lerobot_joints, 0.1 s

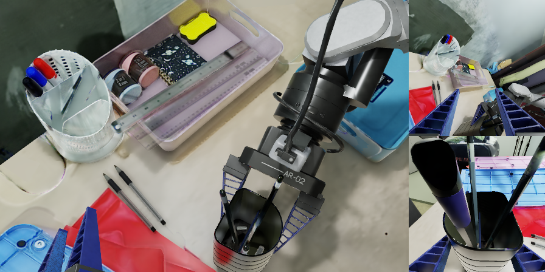R joints -31 -63 56 -92 37 -53 -23, 259 -78 92, -10 94 -33, 99 11 1, 78. L joints -6 23 6 -122 82 61 87, 398 67 263, 54 -82 -18, -45 -46 76, 61. Camera 211 104 724, 26 -38 -89, -83 -56 0
{"right_j1.pos": -30.7, "right_j2.pos": -62.9, "right_j3.pos": 56.0, "right_j4.pos": -91.8, "right_j5.pos": 37.0, "right_j6.pos": -52.8, "right_j7.pos": -23.0, "right_grip.pos": 75, "left_j1.pos": -6.4, "left_j2.pos": 23.0, "left_j3.pos": 6.5, "left_j4.pos": -122.4, "left_j5.pos": 81.8, "left_j6.pos": 61.4, "left_j7.pos": 86.8, "left_grip.pos": 59}

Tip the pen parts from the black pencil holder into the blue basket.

{"right_j1.pos": -27.9, "right_j2.pos": -69.5, "right_j3.pos": 54.7, "right_j4.pos": -103.4, "right_j5.pos": 37.7, "right_j6.pos": -43.1, "right_j7.pos": -20.0, "right_grip.pos": 36, "left_j1.pos": -6.4, "left_j2.pos": 23.0, "left_j3.pos": 6.4, "left_j4.pos": -122.4, "left_j5.pos": 81.8, "left_j6.pos": 61.4, "left_j7.pos": 86.8, "left_grip.pos": 58}
